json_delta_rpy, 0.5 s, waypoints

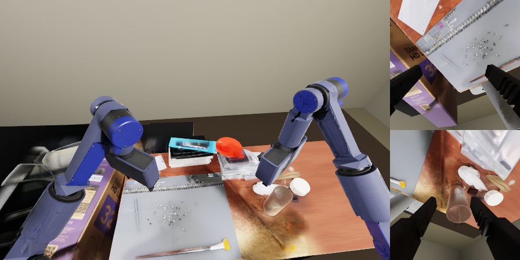R 630 -237 170, -6 -5 -100, 66 -75 0, 44. L 610 171 166, 0 0 -100, -45 -89 0, 82. Base. Camera 363 -2 654, 70 1 -72, 2 -100 1

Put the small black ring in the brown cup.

{"right": {"position": {"x": -4.1, "y": -14.4, "z": -125.8}, "rotation": {"roll": -6.6, "pitch": 7.8, "yaw": -0.3}}}
